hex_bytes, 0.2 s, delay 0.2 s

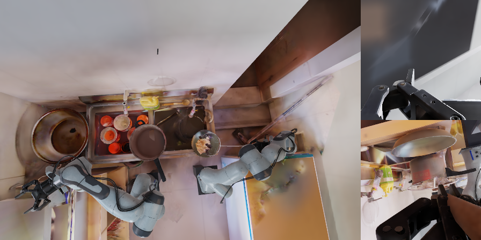R 581 1383 16, -94 34 2, -8 -19 -98, 11. L -752 894 -274, -74 -29 -60, 64 -7 -76, 87. Camera 1568, 3 99 17, 100 -3 0

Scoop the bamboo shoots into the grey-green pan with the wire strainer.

8A27EA6F9818821806FFF800800800800800800003
